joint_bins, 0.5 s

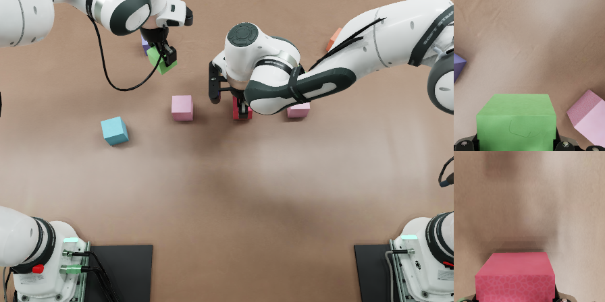R joints 21 42 33 -99 -32 132 -20, 421 -20 41, 2 -2 -100, 100 0 2, 59. L joints -14 21 -18 -111 11 130 10, 534 223 149, 1 3 -100, -75 -66 -2, 59. Camera -98 24 1029, 35 1 -94, -1 -100 -1

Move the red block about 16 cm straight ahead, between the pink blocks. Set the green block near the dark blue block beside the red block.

126 128 130 127 127 129 129 52 128 128 128 128 127 128 129 53
